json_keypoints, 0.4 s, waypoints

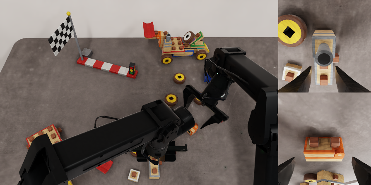R 372 -215 53, -30 40 -87, -82 -58 1, 81. L 230 -64 63, 0 0 -100, -3 -100 0, 32. Camera 19 -5 714, 58 -3 -81, -4 -100 0
{"right": {"points": [407.8, -262.9, 157.2, 413.4, -185.8, 52.6, 331.3, -244.1, 53.6]}, "left": {"points": [229.8, -63.4, 182.7, 229.3, -89.6, 62.8, 231.1, -37.8, 62.6]}}

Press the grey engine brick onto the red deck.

{"right": {"points": [407.9, -263.0, 157.3, 413.8, -185.6, 52.6, 331.1, -244.4, 53.7]}, "left": {"points": [229.9, -63.8, 176.8, 229.3, -89.3, 56.8, 231.1, -38.4, 56.8]}}
